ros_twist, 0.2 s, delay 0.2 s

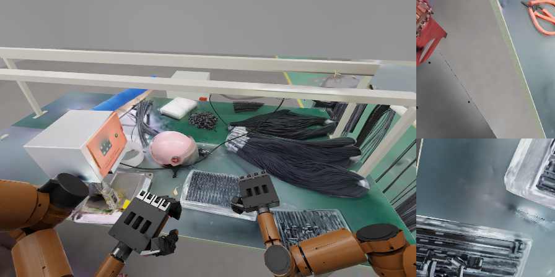R 554 -176 71, 12 -7 -99, -84 53 -14, 22, tips -95 -80 143, -91 -105 141, -61 -115 141, -37 -90 42, -19 -109 35. L 397 115 159, 17 -37 -92, 98 17 11, 41, tips -94 77 146, -98 118 149, -73 135 148, -37 90 43, -18 109 35. Base. Head 0 39. Camera 95 -1 787, 78 0 -63, 0 -100 0

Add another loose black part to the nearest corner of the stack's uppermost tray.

right_twist: {linear: {x: 0.002, y: 0.007, z: -0.005}, angular: {x: 0.00, y: 0.00, z: 0.00}}
right_gripper: {position: 0.021}
right_thumb: {thumb_x: 0.000, thumb_y: 0.000, thumb_z: 0.000}
right_index: {index_x: 0.000, index_y: 0.000, index_z: 0.000}
right_middle: {middle_x: 0.000, middle_y: 0.000, middle_z: 0.000}
right_ring: {ring_x: 0.000, ring_y: 0.000, ring_z: 0.000}
right_little: {little_x: 0.000, little_y: 0.000, little_z: 0.000}
left_twist: {linear: {x: 0.000, y: 0.000, z: 0.000}, angular: {x: 0.00, y: 0.00, z: 0.00}}
left_gripper: {position: 0.040}
left_thumb: {thumb_x: 0.000, thumb_y: 0.000, thumb_z: 0.000}
left_index: {index_x: 0.000, index_y: 0.000, index_z: 0.000}
left_middle: {middle_x: 0.000, middle_y: 0.000, middle_z: 0.000}
left_ring: {ring_x: 0.000, ring_y: 0.000, ring_z: 0.000}
left_little: {little_x: 0.000, little_y: 0.000, little_z: 0.000}
cmd_vel: {linear: {x: 0.000, y: 0.000}, angular: {z: 0.00}}
head: {pan: 0.00, tilt: 0.00}
